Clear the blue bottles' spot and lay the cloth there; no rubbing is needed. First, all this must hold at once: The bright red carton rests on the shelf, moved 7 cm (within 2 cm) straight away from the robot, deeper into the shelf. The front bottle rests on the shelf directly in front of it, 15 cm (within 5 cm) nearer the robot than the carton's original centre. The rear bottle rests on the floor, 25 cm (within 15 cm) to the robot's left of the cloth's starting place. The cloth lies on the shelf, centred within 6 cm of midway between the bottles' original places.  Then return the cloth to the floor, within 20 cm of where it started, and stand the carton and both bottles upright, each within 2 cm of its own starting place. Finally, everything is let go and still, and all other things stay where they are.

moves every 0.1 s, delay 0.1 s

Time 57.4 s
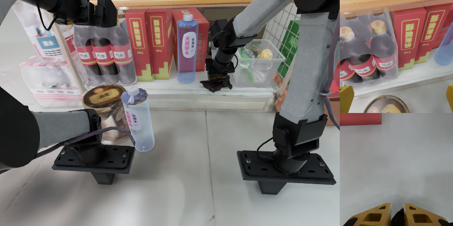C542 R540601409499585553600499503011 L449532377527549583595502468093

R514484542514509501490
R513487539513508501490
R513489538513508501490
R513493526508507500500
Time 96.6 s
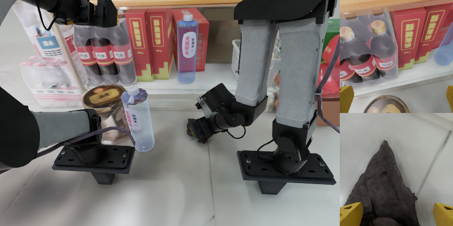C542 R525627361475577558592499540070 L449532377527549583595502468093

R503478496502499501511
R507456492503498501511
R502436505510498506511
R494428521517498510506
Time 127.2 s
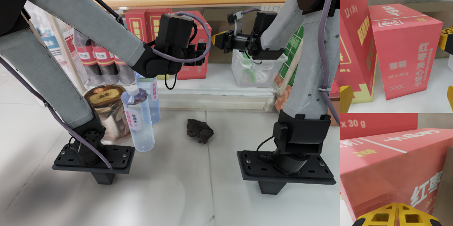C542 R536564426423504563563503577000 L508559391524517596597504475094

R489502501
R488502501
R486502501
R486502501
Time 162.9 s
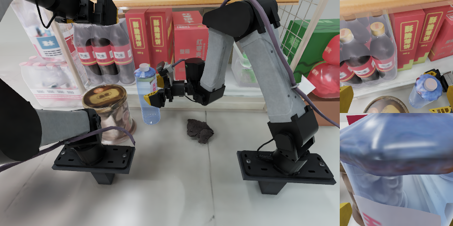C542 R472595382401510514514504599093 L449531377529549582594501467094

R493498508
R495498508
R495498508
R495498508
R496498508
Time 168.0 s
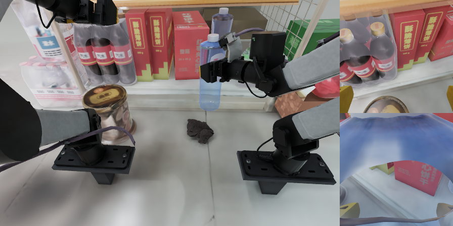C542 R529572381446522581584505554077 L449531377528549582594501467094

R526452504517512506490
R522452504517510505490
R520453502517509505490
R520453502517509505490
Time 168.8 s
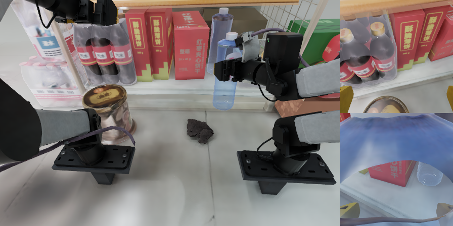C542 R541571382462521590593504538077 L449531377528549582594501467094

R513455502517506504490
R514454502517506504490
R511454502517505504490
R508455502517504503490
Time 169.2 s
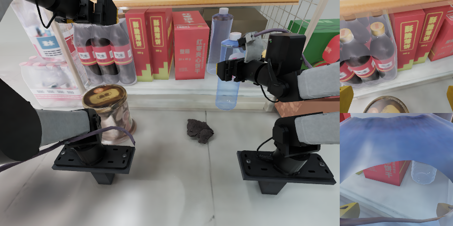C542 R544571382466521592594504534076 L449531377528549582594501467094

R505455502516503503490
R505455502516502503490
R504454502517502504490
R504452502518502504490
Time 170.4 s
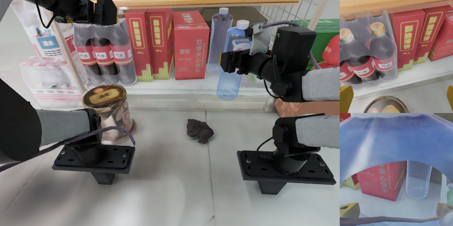C542 R546562383469508595595503531076 L449531377528549582594501467094

R500496501
hold
hold
hold
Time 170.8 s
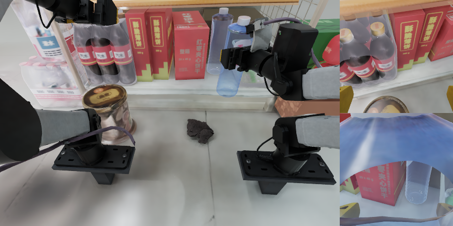C542 R546560383469506595595502531076 L449531377528549582594501467094

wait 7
R501503513
R502504525
R502509532498503500490
R504513532497506500490
R504513534497506500490
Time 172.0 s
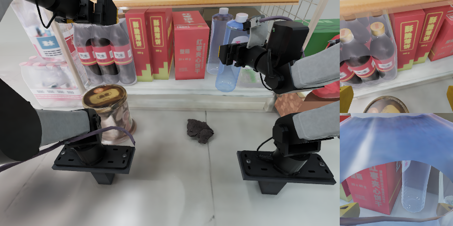C542 R546560392471504596596502529076 L449531377528549582594501467094

R506511537497507500490
R505506537498505500490
R504503532
R503502526
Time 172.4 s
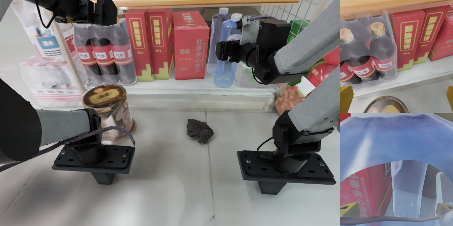C542 R547562404477507597597502523076 L449531377528549582594501467094

R503503514
R503504511
R503505510
R502505511
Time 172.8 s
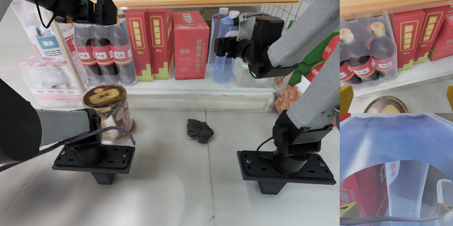C542 R547562411477506597597502523076 L449531377528549582594501467094

R502504509
R502506505498499500490
R502509502497499500490
R502512500496499499490
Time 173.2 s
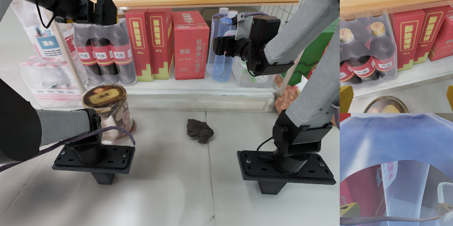C542 R547562414478507597598502522076 L449531377528549582594501467094

R501514499495499499490
R501514499495499499490
R501511499496499500490
R501509498
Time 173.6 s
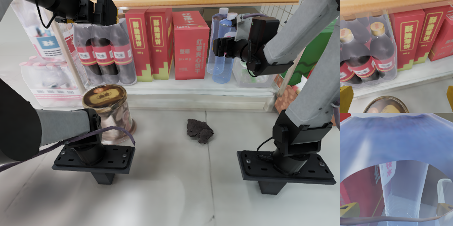C542 R548564415478509597598502522076 L449531377528549582594501467094

R501509498
R501509497
R501509497
R501508497
R501508497
R501508498
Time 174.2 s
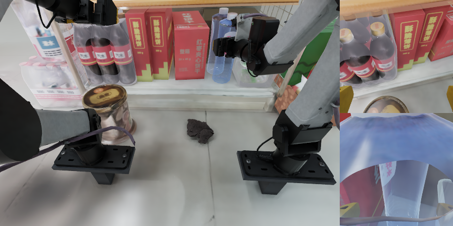C542 R548564415478509597598502522076 L449531377528549582594501467094

R501508498
R500508498
R500508498
R500507498
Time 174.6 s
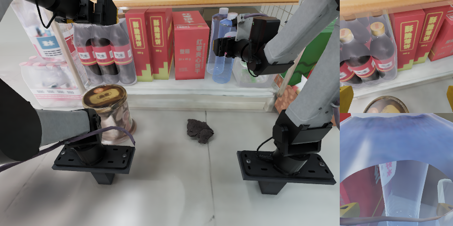C542 R548564415477509597597502523076 L449531377528549582594501467094

R500507498
R500507498
R500507498
R500507498
R500507498
R500506498
R500506498
R500506498
R500506498
R500506498
R500506498
R500506498
R500506498
R500505498
R500505498
R500505498
R500505498
R500505498499500499518
R500505498499500499518
R500505498499500500516
hold
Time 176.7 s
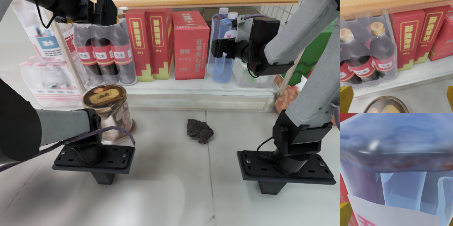C542 R548565414477510597597502523093 L449531377528549582594501467094

hold
hold
R500490499
R500480498502500500500
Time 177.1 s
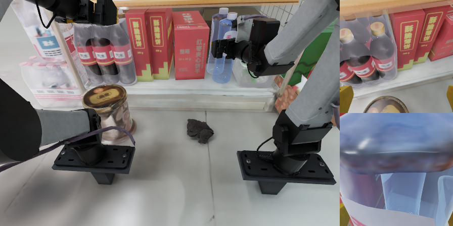C542 R548566414477511597597502523093 L449531377528549582594501467094

R500478499504500500500
R500481502505500500500
R502490493
R505491483
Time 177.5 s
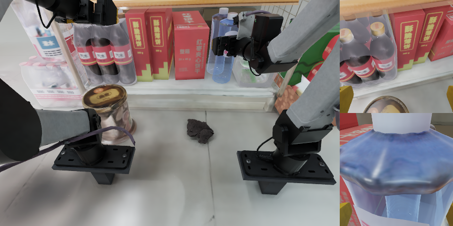C542 R548562413477510597597502523093 L449531377528549582594501467094

R507492473
R508495471
R507497470499499500500
R507498471
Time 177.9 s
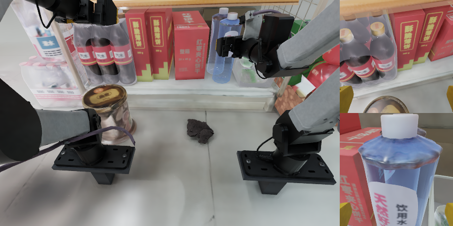C542 R550560404478509597598502522093 L449531377528549582594501467094

R506496473498499499500
R505498477497499499500
R504497481
R502498489
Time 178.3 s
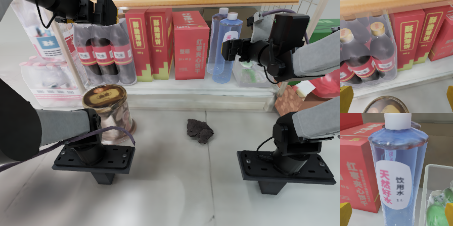C542 R553559395479512597598502521093 L449531377528549582594501467094

R501501491498499499500
R502503491497499499500
R502500491
R502499492499499499500
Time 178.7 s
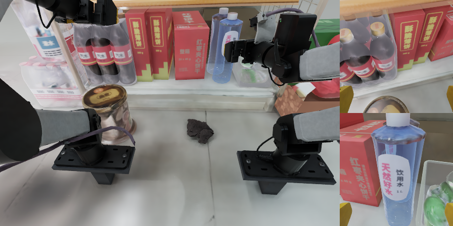C542 R554559391479514597598502521093 L449531377528549582594501467094

R501502492497499499500
R502502492
R501499493
R501500496
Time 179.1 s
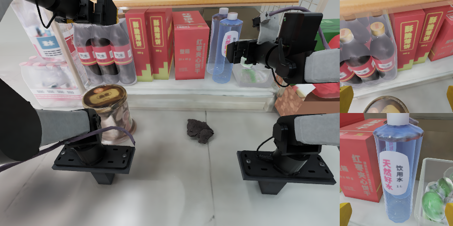C542 R554559388479516596598502521093 L449531377528549582594501467094

R500503498
R500503500
R500503500
R500503500
R500503500
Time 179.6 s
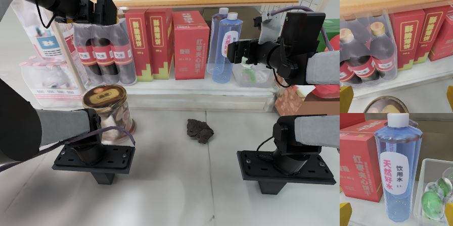C542 R555558387478515596598502521093 L449531377528549582594501467094

R499503500
R499502500
R500502500
hold
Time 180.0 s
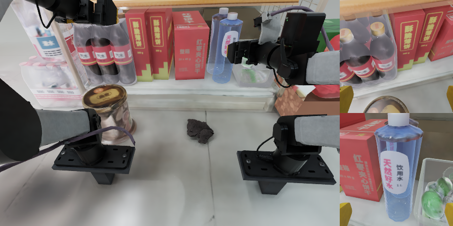C542 R555559387478516596598502522093 L449531377528549582594501467094

hold
hold
hold
hold
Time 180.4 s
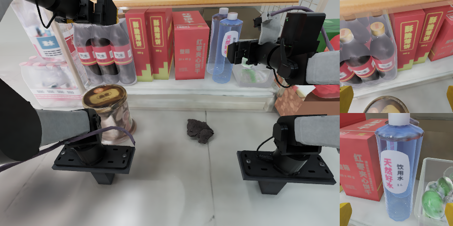C542 R555559387478516596597502522093 L449531377528549582594501467094

hold
hold
hold
hold
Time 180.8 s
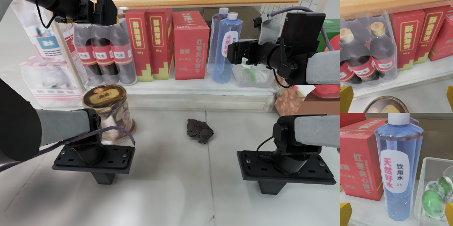C542 R555559387478516596598502522093 L449531377528549582594501467094

hold
hold
hold
hold
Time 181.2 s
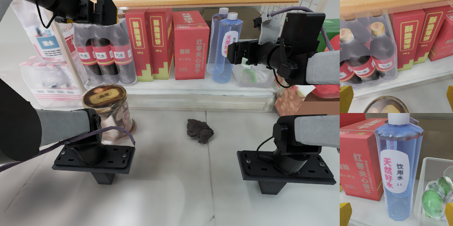C542 R555559387478516596598502522093 L449531377528549582594501467094

done
